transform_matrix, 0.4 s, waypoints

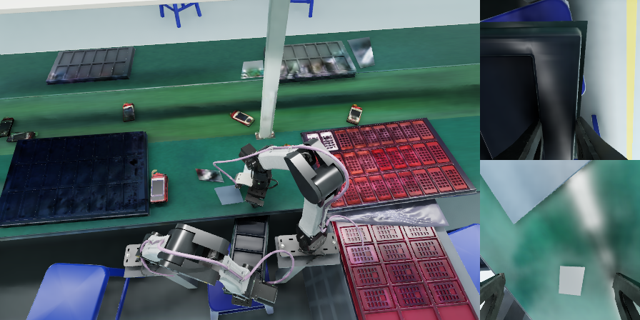R 203 -108 19, -11 6 -99, 92 -37 -12, 90. L -116 -31 -81, 0 0 -100, -98 19 0, 26. Camera -197 -23 938, 53 -2 -85, -6 -100 -1
right matrix: 0.371 0.922 -0.107 0.203 0.929 -0.367 0.057 -0.108 0.013 -0.121 -0.993 0.019; gripper: 0.090
left matrix: -0.192 -0.981 0.003 -0.116 -0.981 0.192 -0.002 -0.031 0.002 -0.003 -1.000 -0.081; gripper: 0.026

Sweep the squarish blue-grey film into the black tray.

right matrix: 0.375 0.915 -0.149 0.161 0.927 -0.373 0.048 -0.099 -0.012 -0.156 -0.988 0.018
left matrix: -0.189 -0.982 -0.003 -0.116 -0.982 0.189 0.003 -0.031 -0.002 0.003 -1.000 -0.081; gripper: 0.000
